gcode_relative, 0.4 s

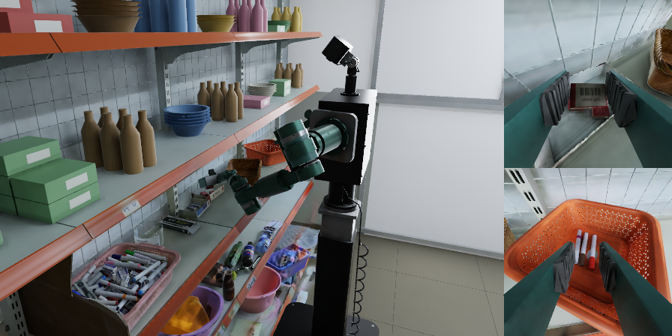R 459 -750 133, 81 -9 -58, -12 -99 -1, 28. L 606 -111 80, 68 -57 -46, -62 -78 5, 38. Camera -225 1396 779, 35 -87 -34, -93 -37 0

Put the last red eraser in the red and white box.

T1 G91 G1 X0.0 Y0.0 Z0.0 A0.0 B0.0 C0.0 S28.0
T2 G91 G1 X4.3 Y-2.9 Z-7.1 A0.0 B-0.1 C-0.4 S0.0
